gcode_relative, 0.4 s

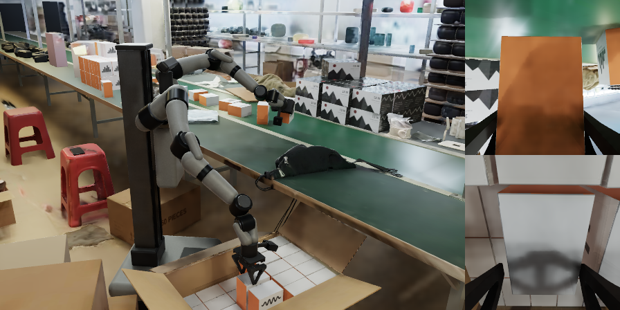R 382 -525 231, -1 -1 -100, 63 -78 0, 68. L 500 388 590, 21 84 -50, -96 28 7, 62. Camera 455 -1688 1092, -10 93 -34, 99 11 0

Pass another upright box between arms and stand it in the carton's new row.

T1 G91 G1 X-4.6 Y5.3 Z30.7 A0.0 B-0.1 C1.5 S84.4
T2 G91 G1 X-6.2 Y-40.7 Z6.5 A2.5 B1.6 C-9.1 S21.2
